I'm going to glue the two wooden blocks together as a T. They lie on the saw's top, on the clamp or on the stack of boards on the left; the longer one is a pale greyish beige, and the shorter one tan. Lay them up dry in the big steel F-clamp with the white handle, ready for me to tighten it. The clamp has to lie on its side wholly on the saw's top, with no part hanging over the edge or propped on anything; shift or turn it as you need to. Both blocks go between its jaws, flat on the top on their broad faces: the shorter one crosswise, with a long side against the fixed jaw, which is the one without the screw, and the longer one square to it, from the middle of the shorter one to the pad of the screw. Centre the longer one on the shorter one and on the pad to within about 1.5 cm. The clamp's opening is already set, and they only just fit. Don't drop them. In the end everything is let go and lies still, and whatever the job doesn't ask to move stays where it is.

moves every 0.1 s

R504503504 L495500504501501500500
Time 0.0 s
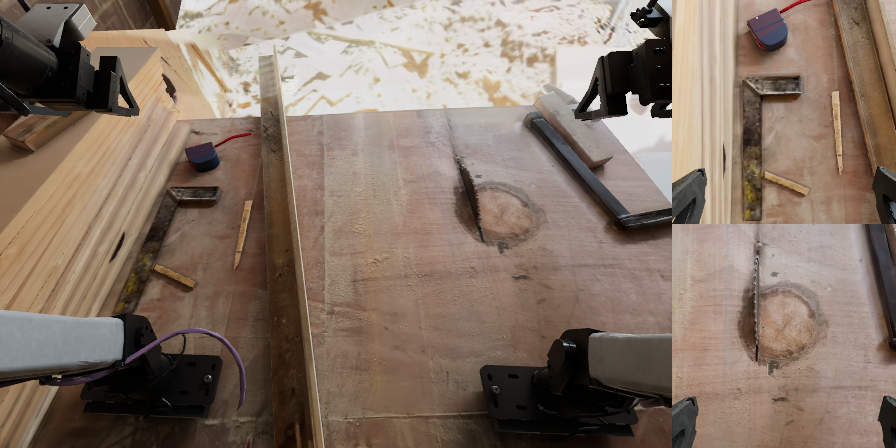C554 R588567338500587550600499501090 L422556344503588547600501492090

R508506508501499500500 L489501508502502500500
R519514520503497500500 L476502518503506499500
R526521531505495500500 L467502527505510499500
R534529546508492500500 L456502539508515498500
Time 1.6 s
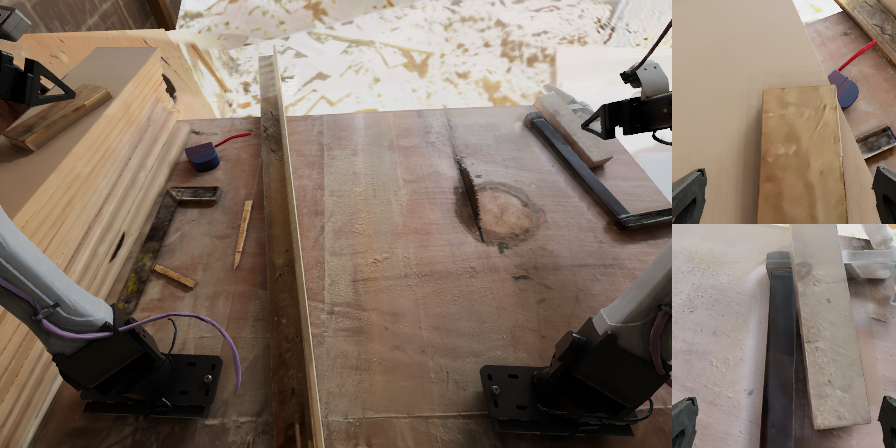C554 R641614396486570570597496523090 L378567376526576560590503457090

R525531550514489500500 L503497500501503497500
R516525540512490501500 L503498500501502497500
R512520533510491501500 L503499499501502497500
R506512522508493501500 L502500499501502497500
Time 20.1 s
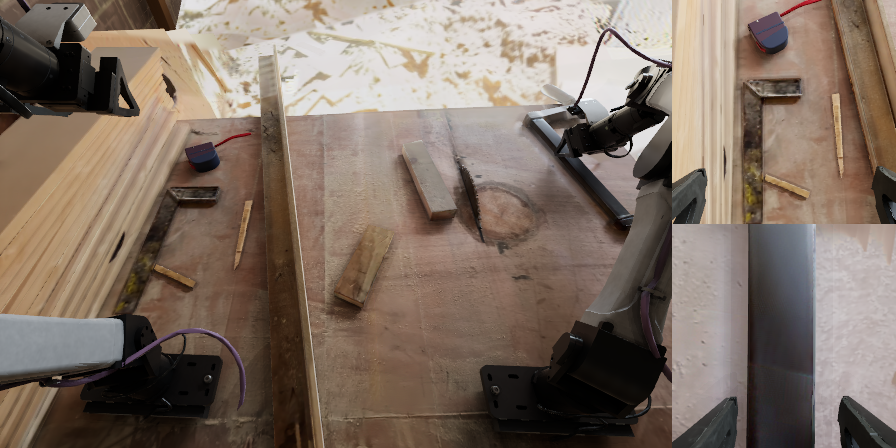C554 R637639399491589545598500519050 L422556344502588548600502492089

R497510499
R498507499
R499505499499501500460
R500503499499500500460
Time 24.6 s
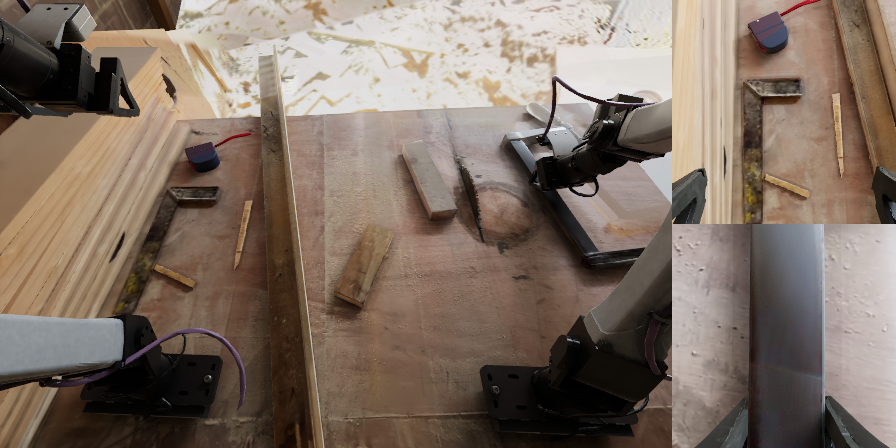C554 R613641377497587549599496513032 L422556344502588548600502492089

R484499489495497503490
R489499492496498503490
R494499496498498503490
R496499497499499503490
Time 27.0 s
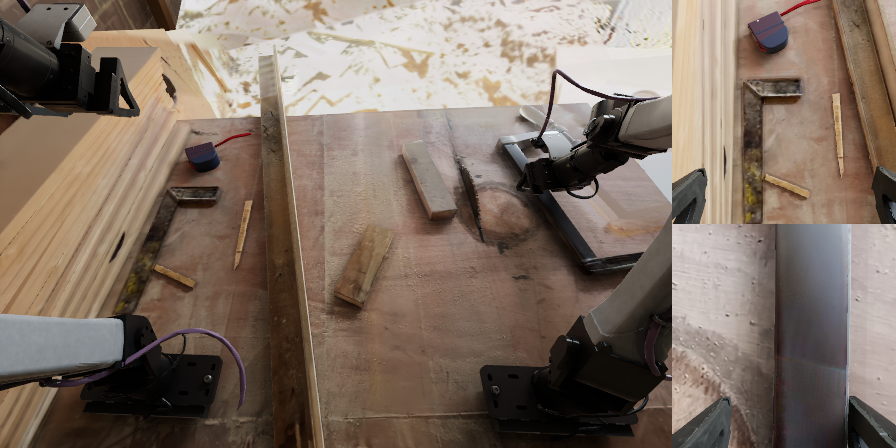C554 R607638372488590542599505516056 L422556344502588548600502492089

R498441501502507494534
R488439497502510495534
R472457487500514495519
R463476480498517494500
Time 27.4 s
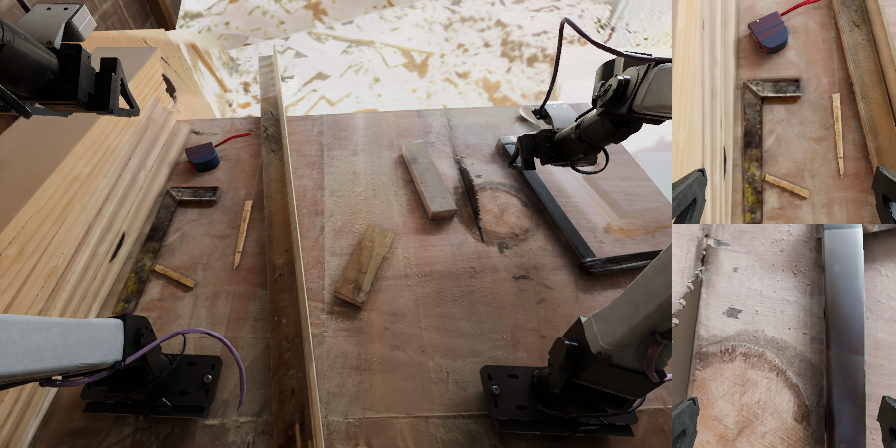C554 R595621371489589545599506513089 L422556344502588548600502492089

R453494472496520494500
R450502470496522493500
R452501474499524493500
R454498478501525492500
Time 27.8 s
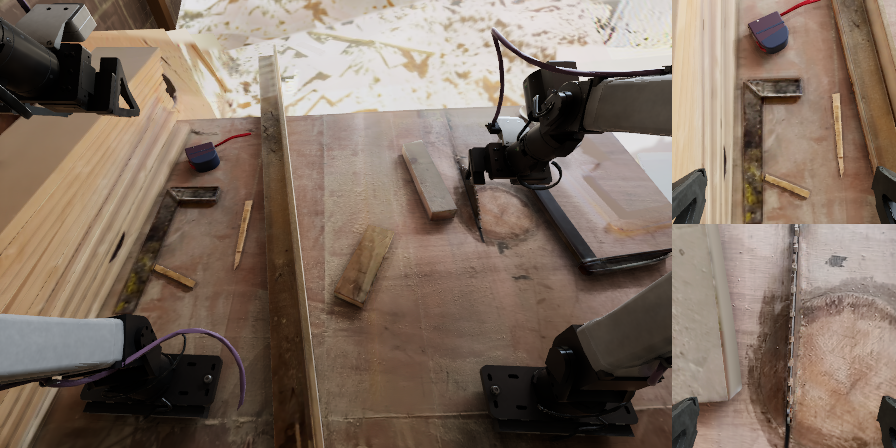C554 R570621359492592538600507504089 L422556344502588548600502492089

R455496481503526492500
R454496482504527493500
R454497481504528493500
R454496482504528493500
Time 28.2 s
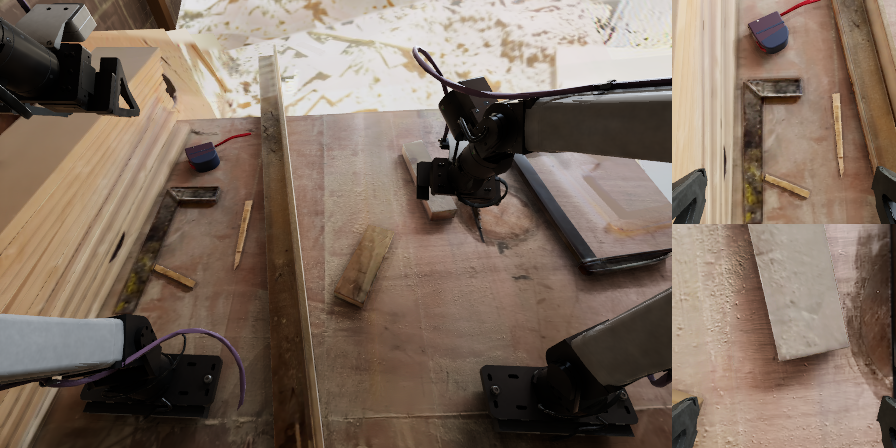C554 R546622348497594534600506492089 L422556344502588548600502492089

R454499484505528493500
R452502490506528494500
R458511494506527494500
R465517497507526494500
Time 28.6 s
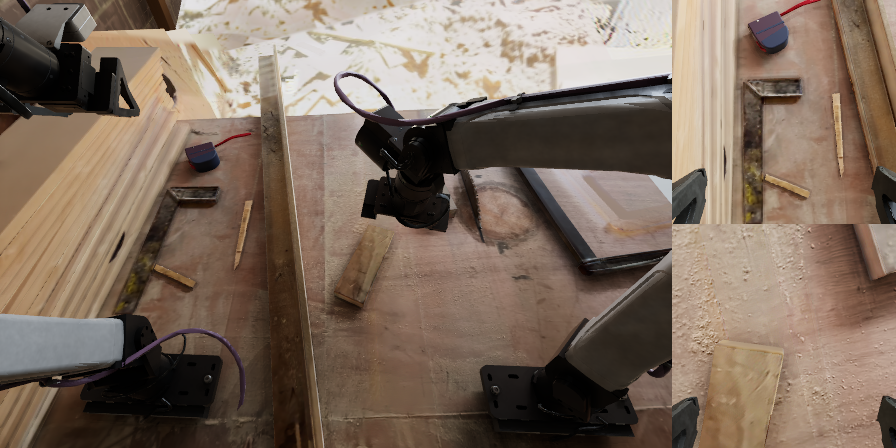C554 R525625338504595530597503477089 L422556344502588548600502492089

R477518503508523494500
R483516508509519494500
R493510514511515495500
R498505518511512495500
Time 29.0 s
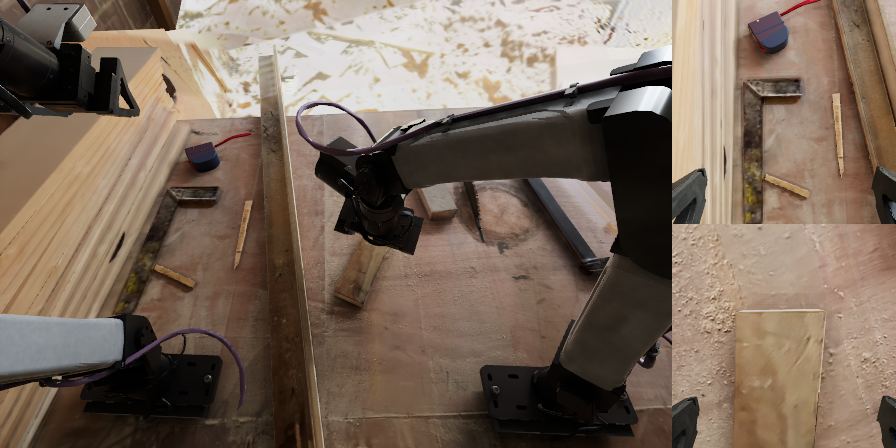C554 R517631334509596527593501464089 L422556344502588548600502492089

R503501520511509495500
R505498522511506495500
R507497522511504494500
R507497521511503494500
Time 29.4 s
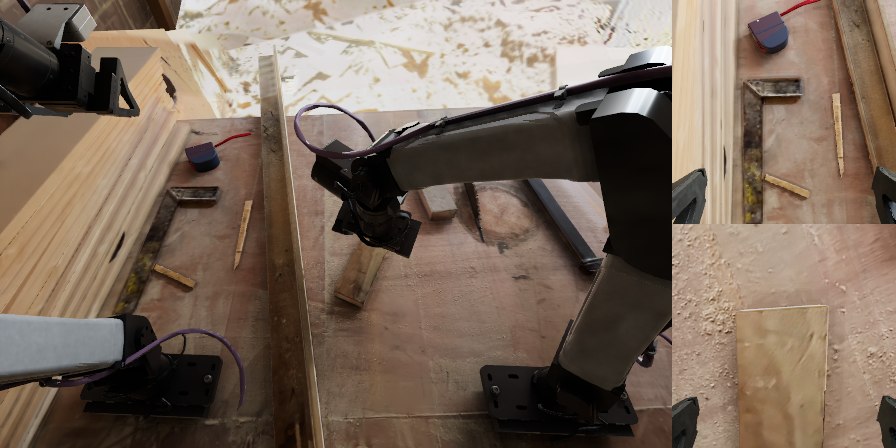C554 R516632335510596527592502460089 L422556344502588548600502492089

R507497521511503494500
R507497521511503494500
R506497520510502494500
R505497517508502495500
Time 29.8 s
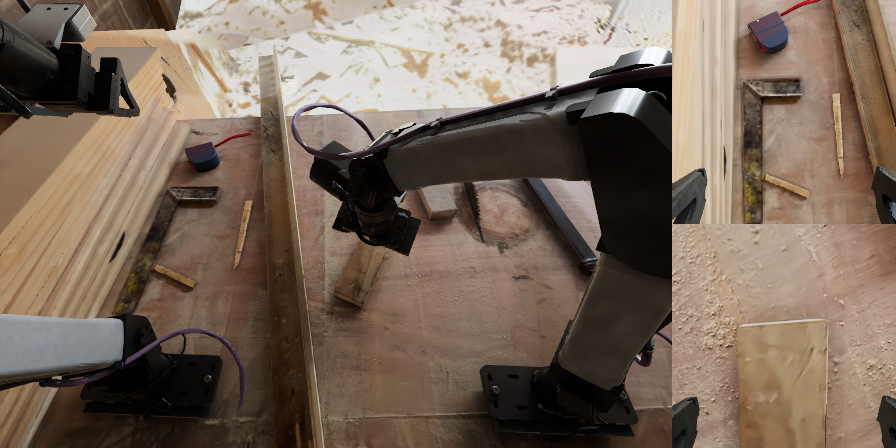C554 R517632337513594531591501459089 L422556344502588548600502492089

R505496513507501496500
R505497508505501497500
R504498504503501498500
R503499501
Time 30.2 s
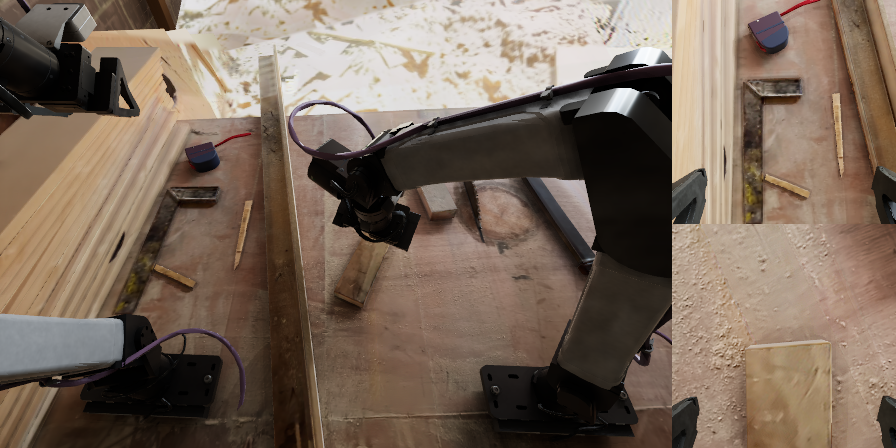C554 R517631340515592536591501459089 L422556344502588548600502492089

R502500499
R501501499
hold
R500501498
R500501498
R500501498
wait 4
R502505500
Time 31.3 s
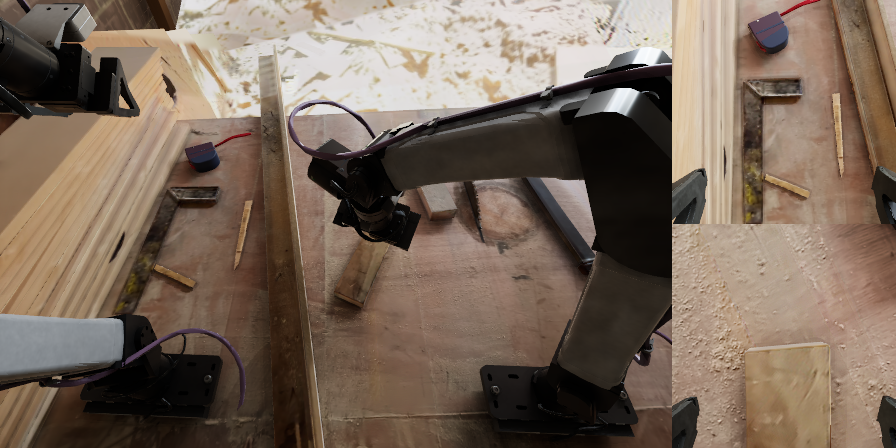C554 R518631341516592537591501458089 L422556344502588548600502492089

R503509502
R502517504498499501500
R502522507
R501527507497498501500
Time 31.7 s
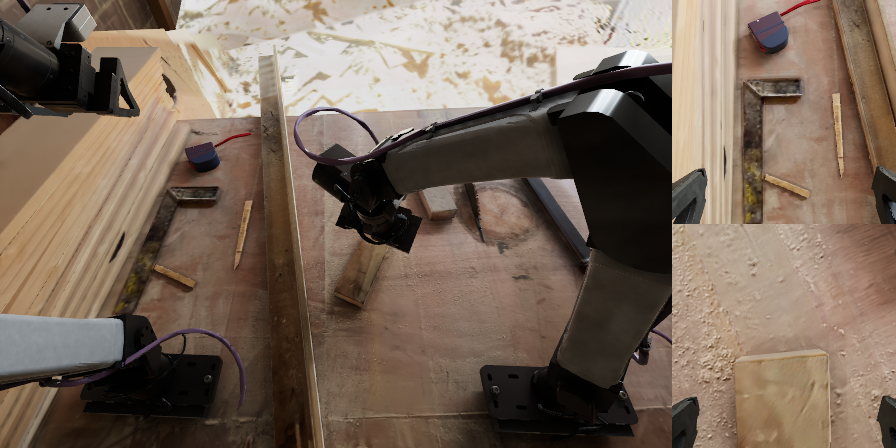C554 R519635341516592536590501457089 L422556344502588548600502492089

R501527506497498500500
R499520505498497501500
R498514505499497501500
R498508503
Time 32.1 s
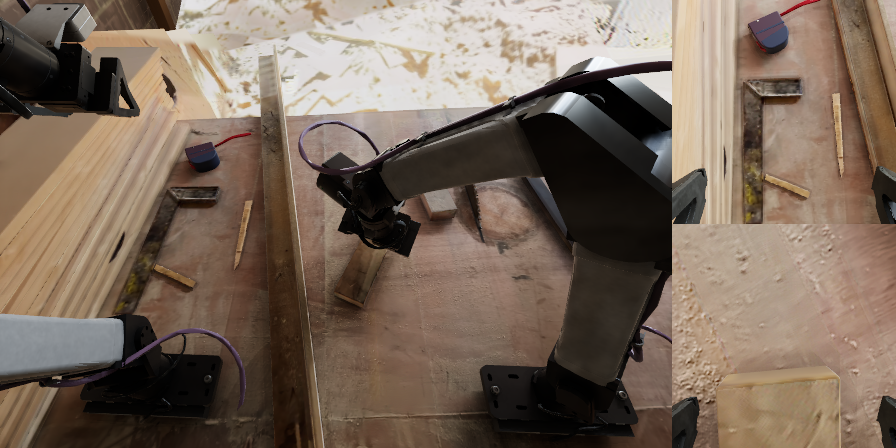C554 R520640342516593534591500458089 L422556344502588548600502492089

R498506502
R499505500498498500486
R500505499498499500486
R501505499498499499491
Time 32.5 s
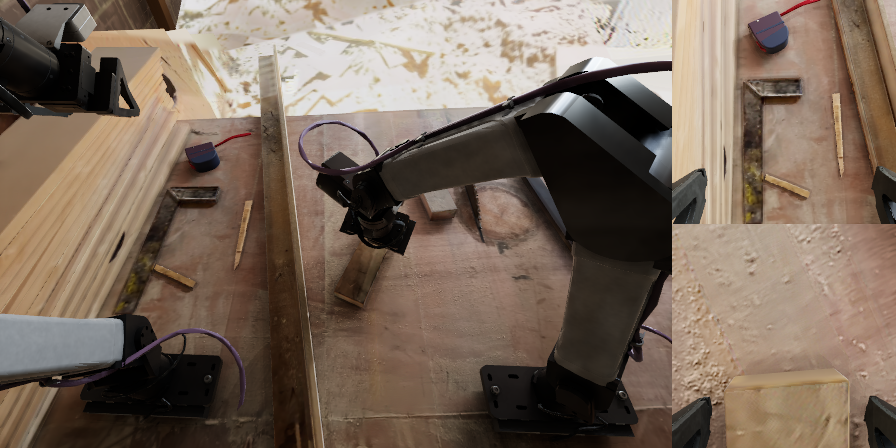C554 R519641343515593535591501458076 L422556344502588548600502492089

R501505499
R501504500
R500502500
R499500501499499500460
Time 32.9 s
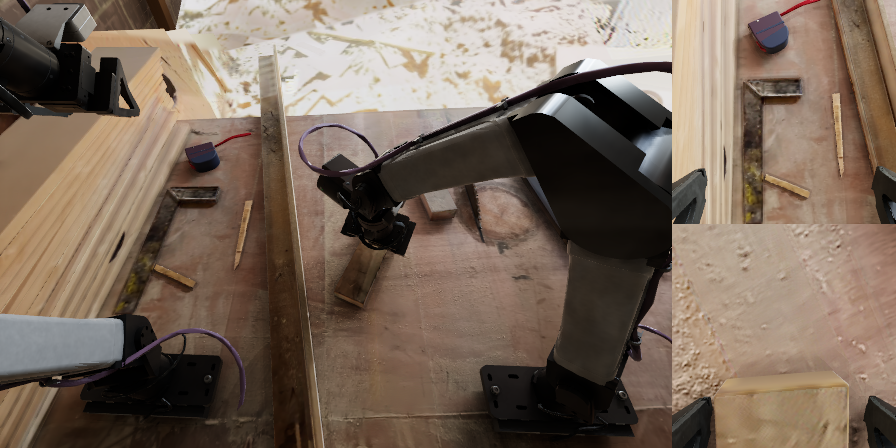C554 R519642343515593534591500459066 L422556344502588548600502492089

R499499501500499501460
R499499501500500501460
R499499501500500501460
R499499500500500500460
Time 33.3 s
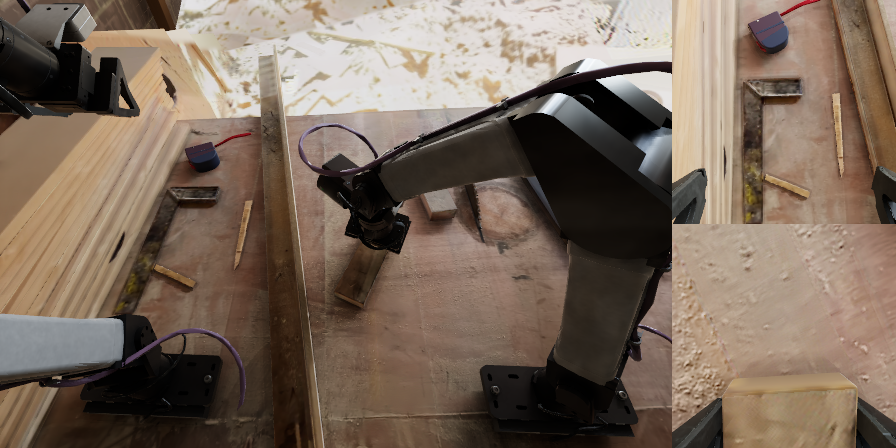C554 R519642343515593534591500459058 L422556344502588548600502492089

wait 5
R499493501
R499486501
R501470501500502500490
R504454501501504500490
R517447500501509501490
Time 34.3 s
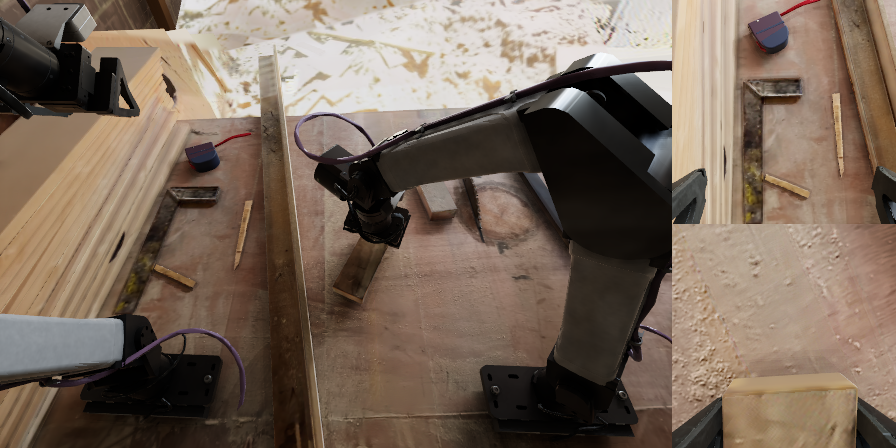C554 R519637343516593532591499459058 L422556344502588548600502492089

R531445499502514501490
R555460497501517500490
R572476495500519499490
R584489493500519498490
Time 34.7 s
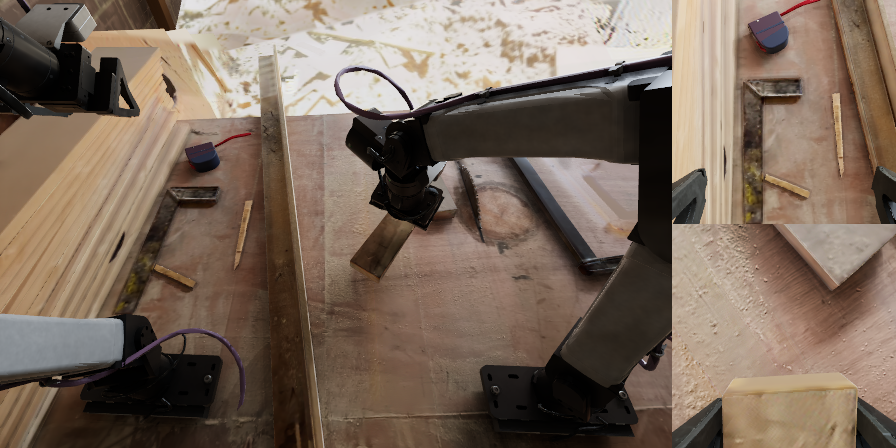C554 R535625346520593530582501443058 L422556344502588548600502492089

R587495492500518498490
R583495494501516499490
R580494498502515500490
R578494500503514500490
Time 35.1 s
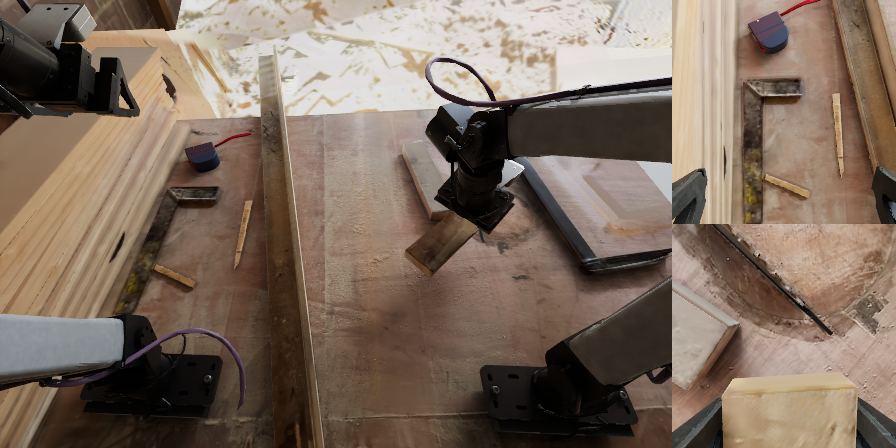C554 R566626344527594522567498425058 L422556344502588548600502492089

R577495500503513499490
R577496499503512499490
R577495500503511499490
R577495501503511499490
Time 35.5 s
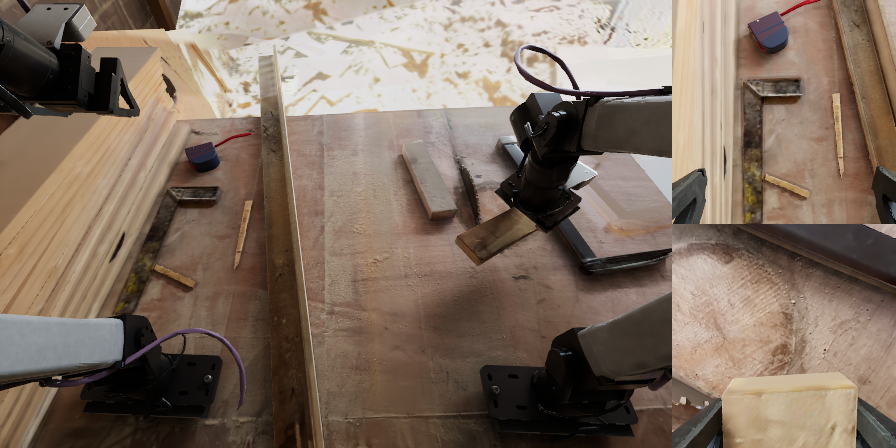C554 R594626344531594516550498413058 L422556344502588548600502492089

R576495502503510498490
R576495503502510498490
R577495507502510498490
R578496509503511498490
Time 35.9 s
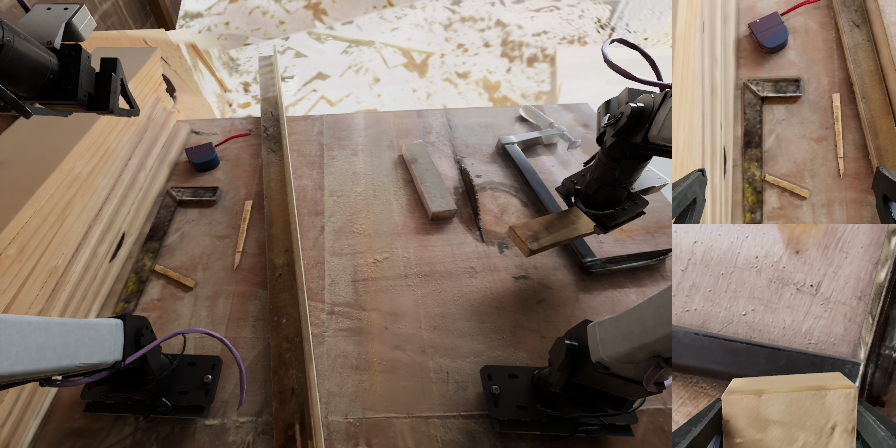C554 R622626343534594509533497406058 L422556344502588548600502492089

R578498508503511498490
R571503507503510498490
R564507507502510498490
R550509507502507498490
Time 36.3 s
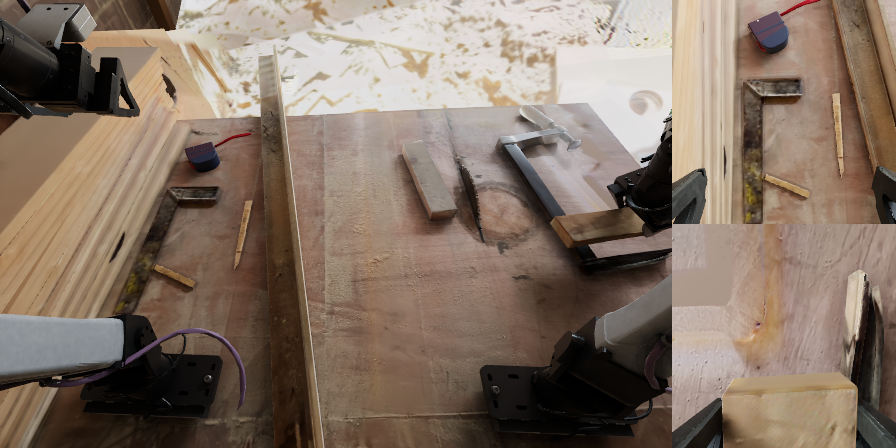C554 R646629343535594504518497402058 L422556344502588548600502492089

R540509507502506498490
R527504507503504497490
R519501507503502497490
R511497507503501497490
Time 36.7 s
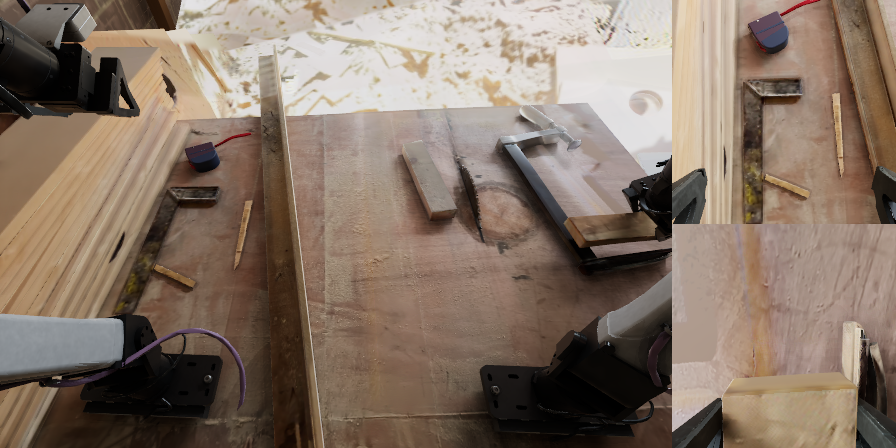C554 R654632343535594502513497401058 L422556344502588548600502492089

R507495506503500497490
R505495506502500498490
R505495505502500498490
R505495505
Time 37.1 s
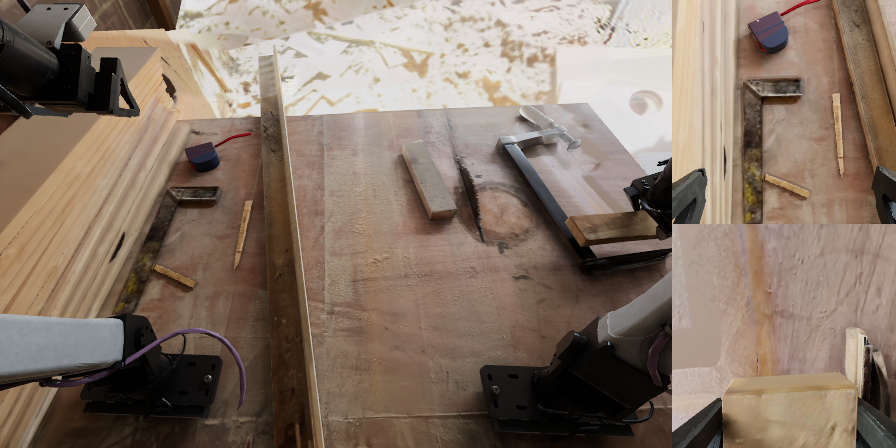C554 R655632344536593503513498401058 L422556344502588548600502492089

R504496504
R503497503
R503497503
R502498502
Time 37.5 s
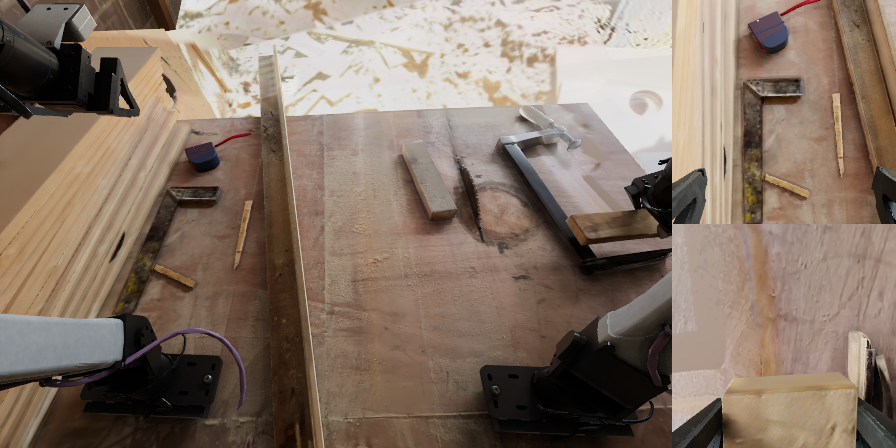C554 R655632345536593504513499401058 L422556344502588548600502492089

R502498501
hold
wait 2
R506500500
R512501500
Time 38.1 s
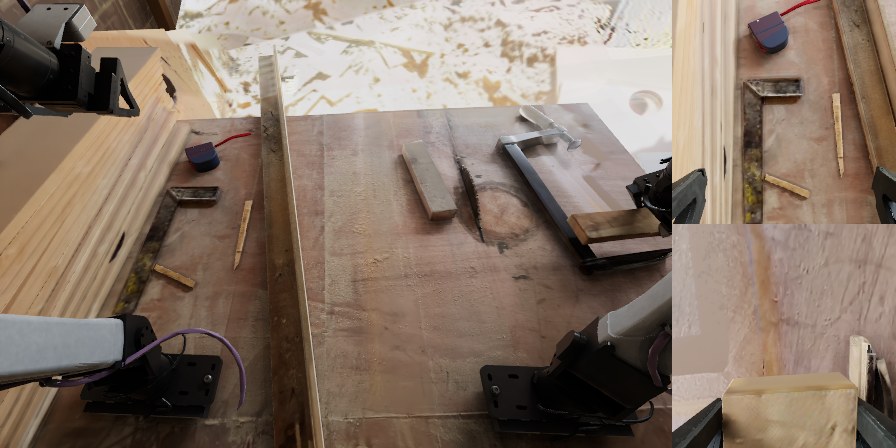C554 R656631345537593504513499401058 L422556344502588548600502492089

R523503501501499500490
R530506501
R531508502
R528509503501497502490
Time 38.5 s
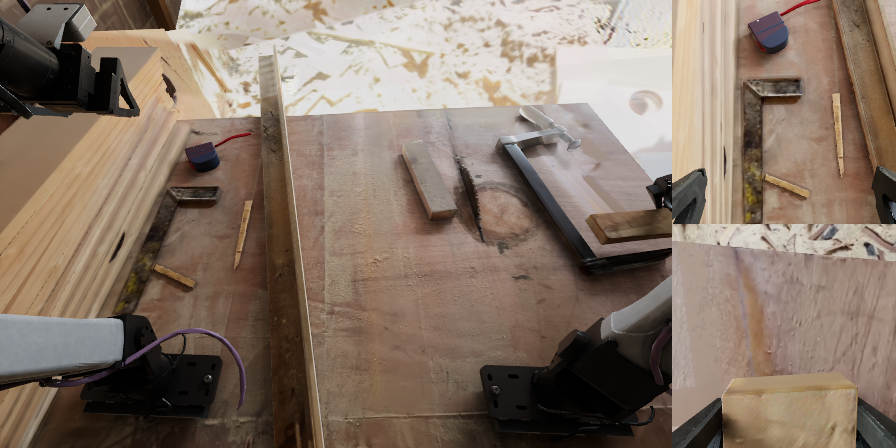C554 R667632345538592505512500401058 L422556344502588548600502492089

R520510503501497502490
R515512502500497502490
R512514502500497502490
R511515503
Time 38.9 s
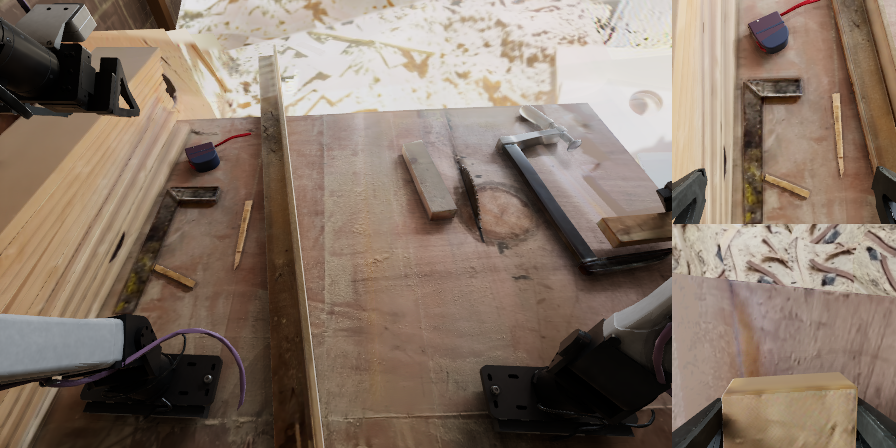C554 R673635345537593505514500401058 L422556344502588548600502492089

R507516502
R503515501
R500515501
R499516501
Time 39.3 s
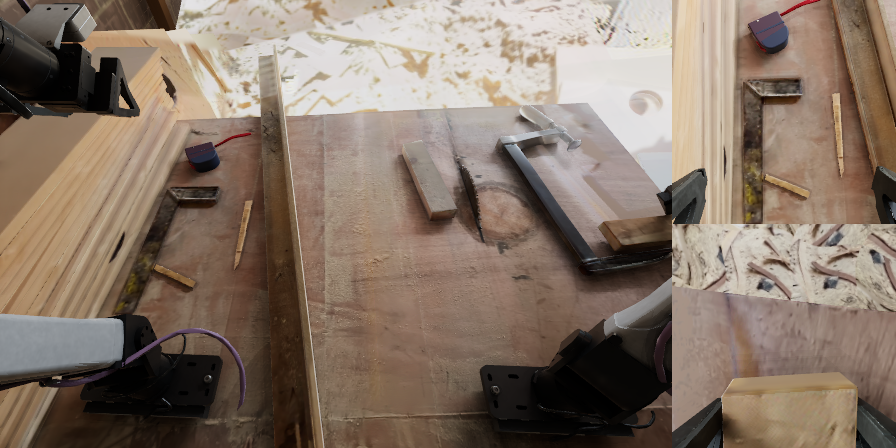C554 R675637346537593507515501401058 L422556344502588548600502492089

R497517498
R495518495
R494516494
R494514494
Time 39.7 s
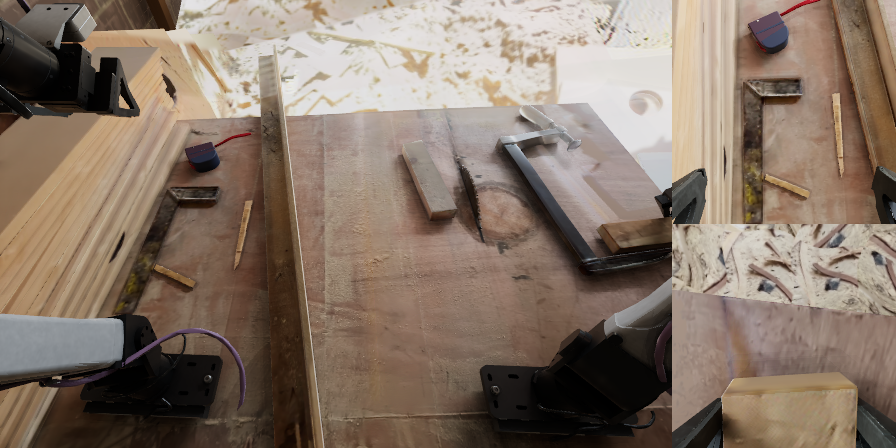C554 R676639346538592507515501401058 L422556344502588548600502492089

R494512495
R494512495
R493511496
R493511496
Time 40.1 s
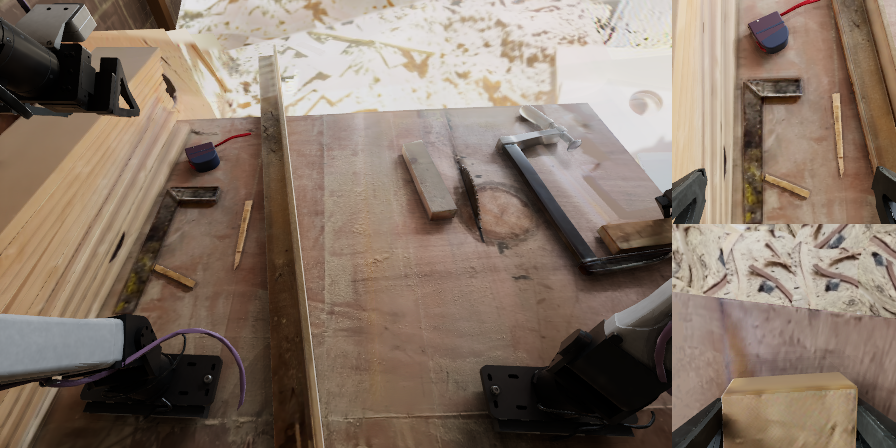C554 R676640345538592507515502401058 L422556344502588548600502492089

R493511496
R493511496
R494509496
R496506498
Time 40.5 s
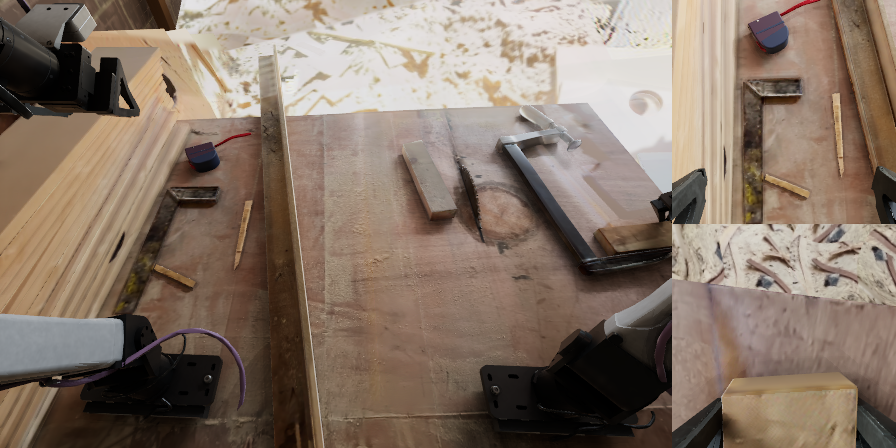C554 R674642344536593506515501401058 L422556344502588548600502492089

R498503499
hold
hold
R500500500500500500515
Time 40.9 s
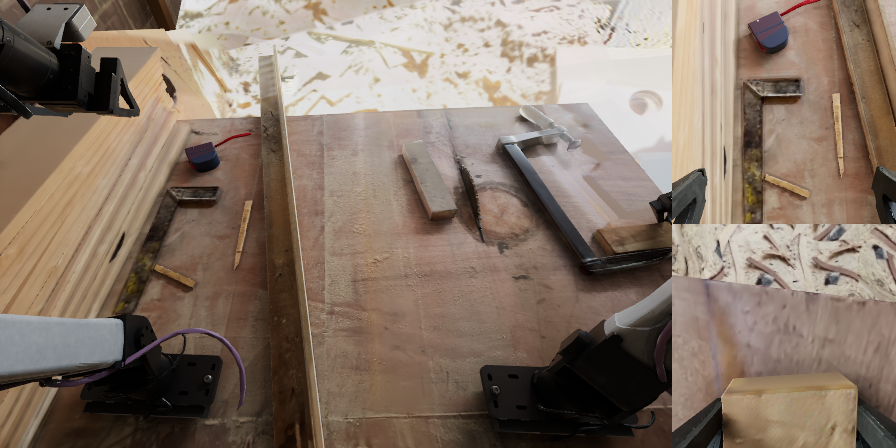C554 R674642344536593507515501401058 L422556344502588548600502492089

R500500500500500500515
R500500500500500500514
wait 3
R499494499
R499487499
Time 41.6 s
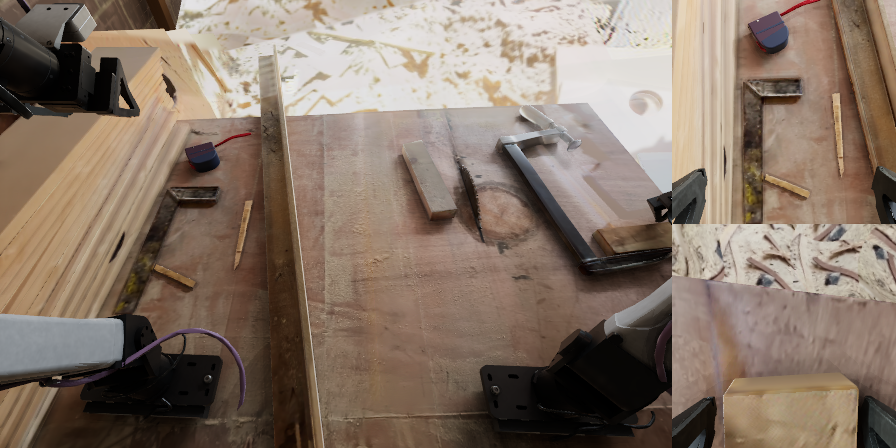C554 R674642344536593507515501401071 L422556344502588548600502492089

R498470500500497499500
R498452501500494499500
R489438508502486497518
R481429516504479495518
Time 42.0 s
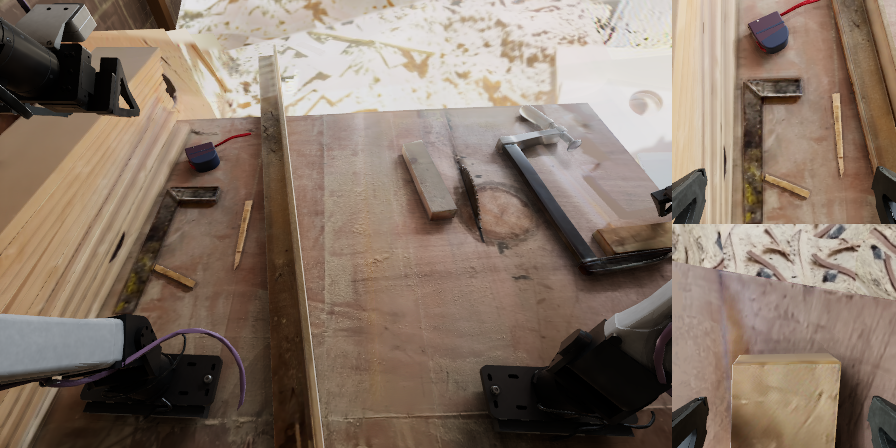C554 R672635344534594508522500402084 L422556344502588548600502492089

R458443523504474496510
R438464529503471497500
R421486532501470499500
R418493534502470499500
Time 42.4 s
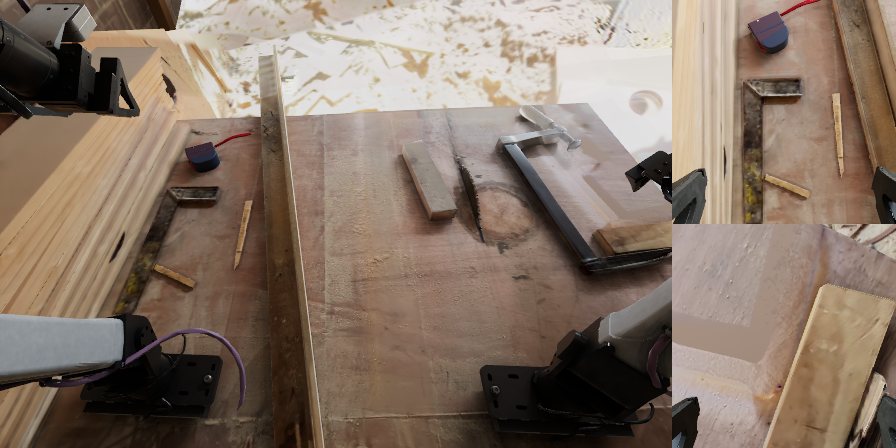C554 R651626351532593519549501413088 L422556344502588548600502492089

R423490536504471497500
R427485538506472496500
R428483539508473496500
R427484539508473496500
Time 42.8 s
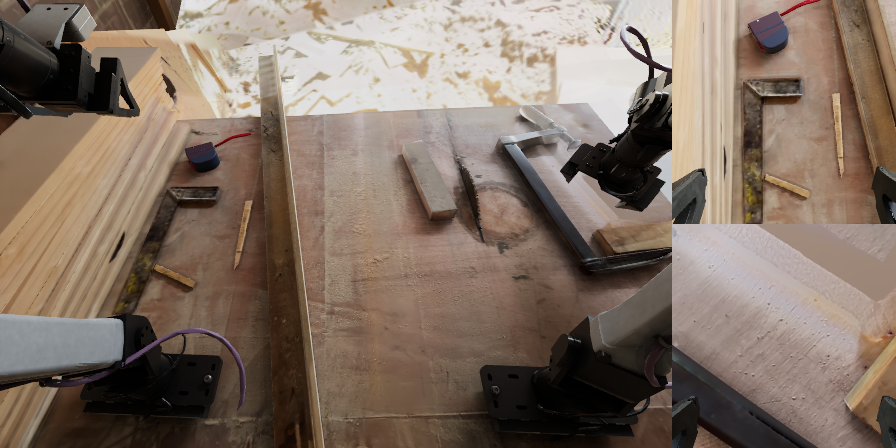C554 R624626361525592529573501432088 L422556344502588548600502492089

R426486537507473497500
R425486537507473497500
R425486536507473498500
R425487535507474498500
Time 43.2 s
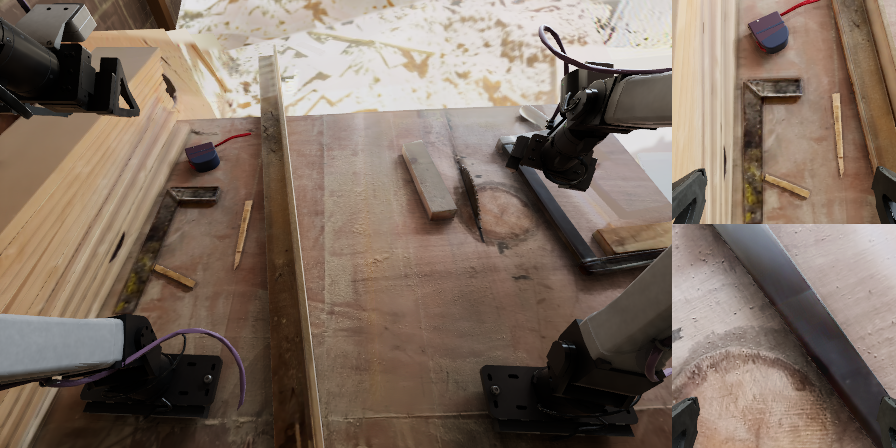C554 R602625369518591537589501454088 L422556344502588548600502492089

R424488536506474498500
R424488538506473498500
R424492541506473498500
R424495539506473499500
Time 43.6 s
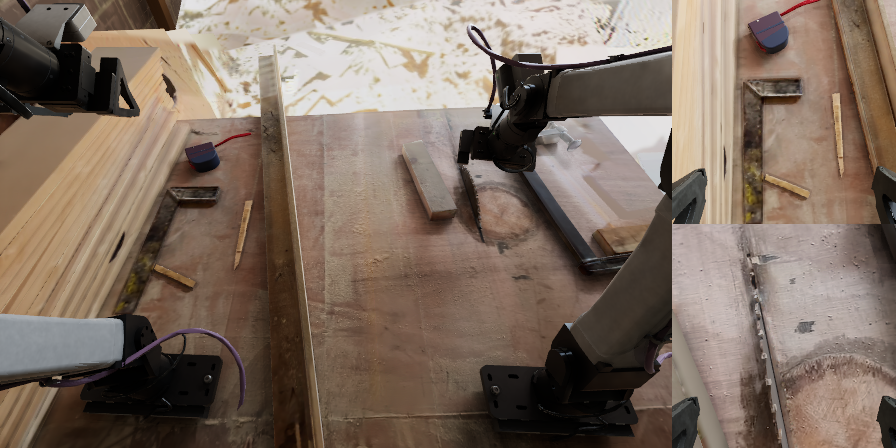C554 R573625378506590544599500485088 L422556344502588548600502492089

R431502535505475499500
R437506531505476499500
R450507526505480500500
R459507523505484500500
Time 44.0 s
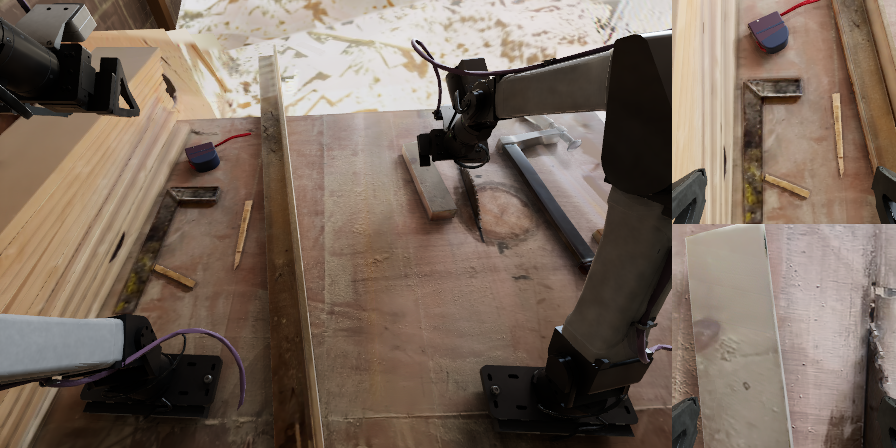C554 R555630384497589545600499508088 L422556344502588548600502492089

R470502519505488501500
R477498516505491501500
R485493512505494501500
R489491511504497501500
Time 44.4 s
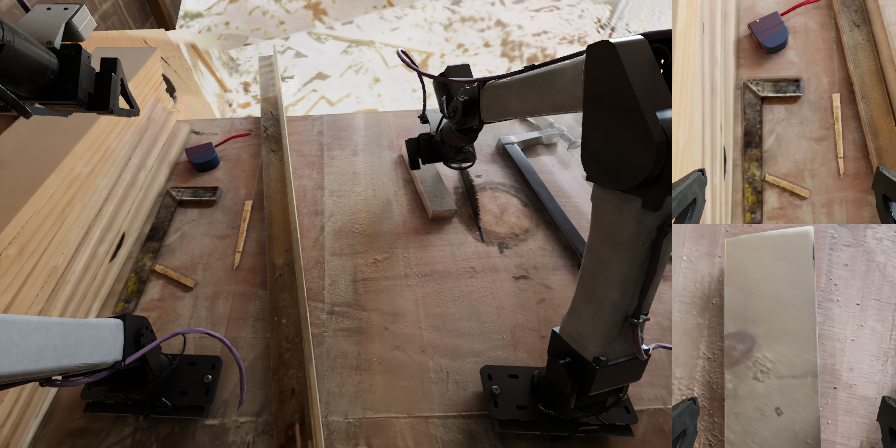C554 R550633386494589545599499516088 L422556344502588548600502492089

R491491510504498502500
R491491509504498502500
R491493507503498501500
R492493506503498501500
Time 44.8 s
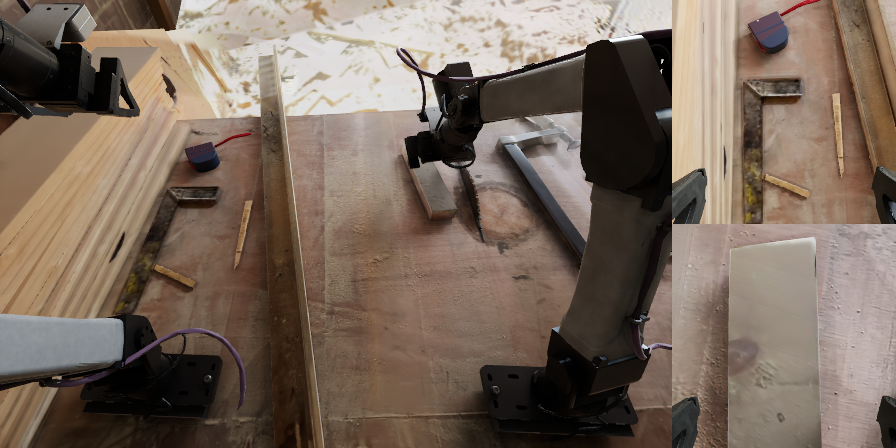C554 R549632387493588547599499517088 L422556344502588548600502492089

R493493506502499501500
R495495504
R497498502
hold
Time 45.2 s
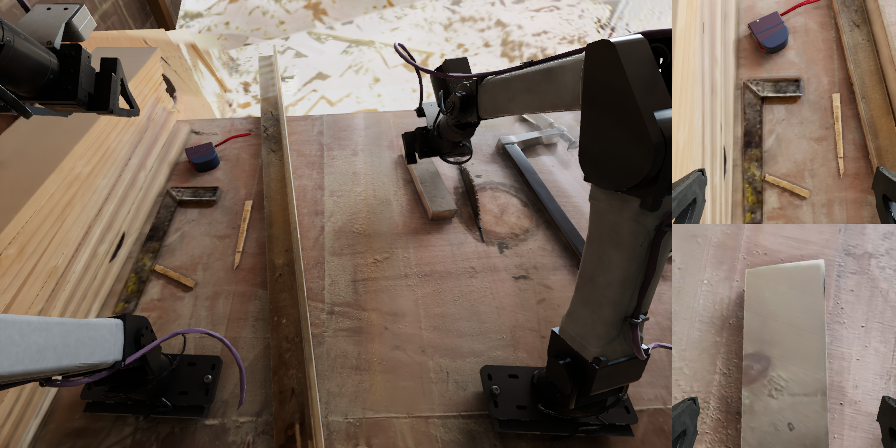C554 R548630389492587548598499518088 L422556344502588548600502492089

R500502499
hold
hold
hold
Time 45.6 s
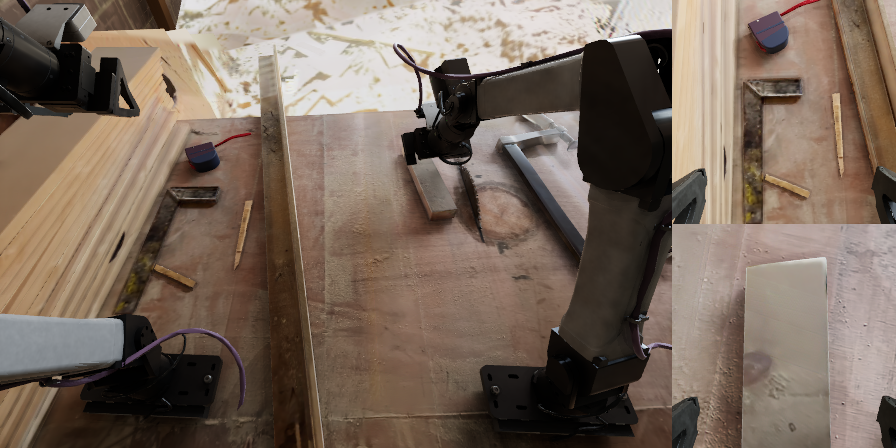C554 R548631389492587548598499518088 L422556344502588548600502492089

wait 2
R500504501
R500508503
R500516506
R500520510
R499521512
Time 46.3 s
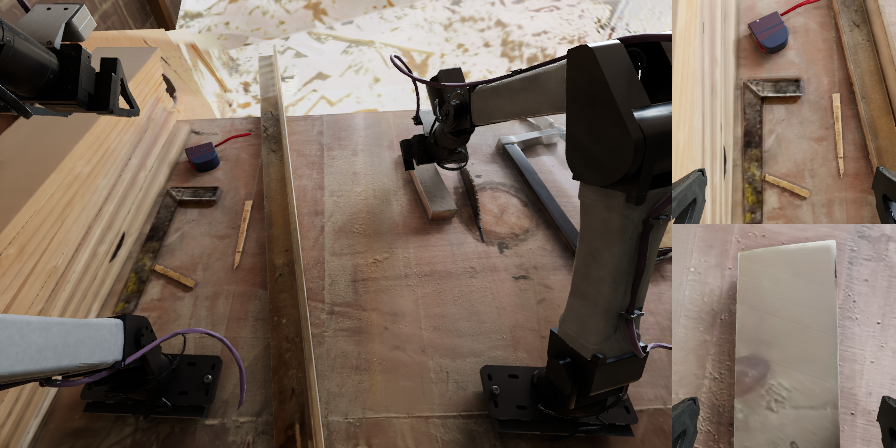C554 R548637389493589546598499518088 L422556344502588548600502492089

R499519513502500502500
R499511512503500502500
R499505511503500502500
R499499509503500501500
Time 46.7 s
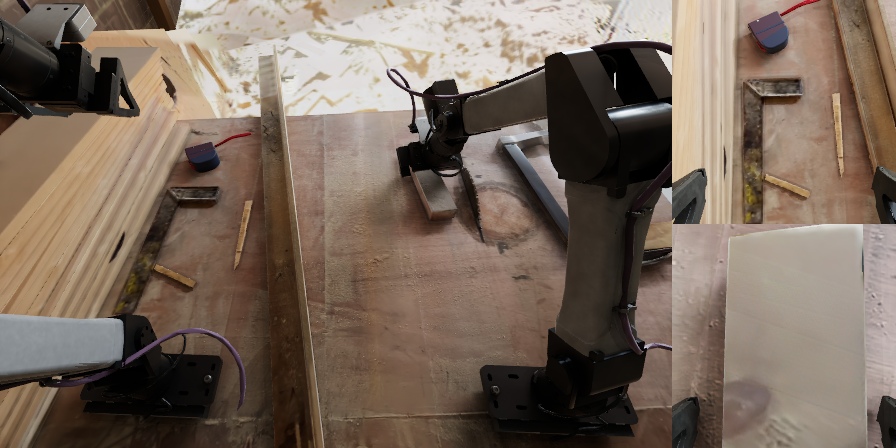C554 R547642391492589546598500518088 L422556344502588548600502492089

R500497508503500501500
R501497505503500500484
R502499504502500500484
R502499503501500500490
